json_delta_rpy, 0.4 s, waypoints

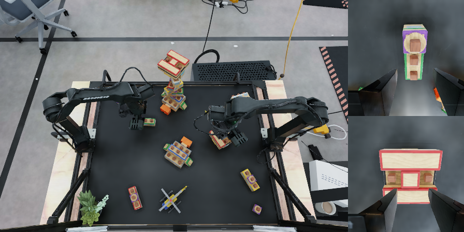R 33 -219 114, 0 0 -100, 87 49 0, 38. L 122 169 80, -2 -17 -99, 100 -7 -1, 45. Camera -295 17 1010, 41 0 -91, 0 -100 0

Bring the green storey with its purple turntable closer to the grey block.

{"right": {"position": {"x": -0.1, "y": 0.0, "z": 0.2}, "rotation": {"roll": 0.0, "pitch": 0.0, "yaw": -0.1}, "grip": 0.47}, "left": {"position": {"x": 0.4, "y": -2.5, "z": -23.1}, "rotation": {"roll": 0.2, "pitch": -0.4, "yaw": 0.1}, "grip": 0.57}}
